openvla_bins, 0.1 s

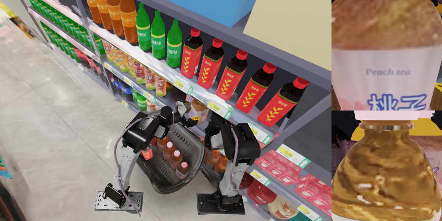R 340 -4 934, 67 -59 44, 74 55 -38, 79. L 158 5 957, 93 -30 20, 36 77 -53, 81. Camera 1405, 1 -55 -83

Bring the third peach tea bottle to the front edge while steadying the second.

121 134 124 128 127 127 185 128 128 128 128 128 128 193
